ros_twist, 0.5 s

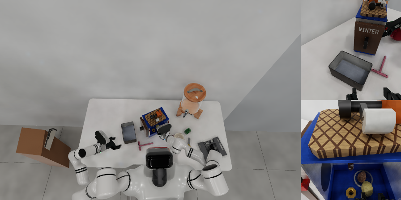R 407 -47 71, 62 23 -75, 35 -94 0, 30. L 285 268 160, 42 -49 -77, -76 -66 0, 62. Camera -93 44 1396, 50 -1 -87, -3 -100 0

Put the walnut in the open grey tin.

right_twist: {linear: {x: 0.040, y: 0.015, z: -0.051}, angular: {x: 0.02, y: 0.00, z: -0.03}}
right_gripper: {position: 0.041}
left_twist: {linear: {x: 0.000, y: 0.000, z: 0.000}, angular: {x: 0.00, y: 0.00, z: 0.00}}
left_gripper: {position: 0.062}
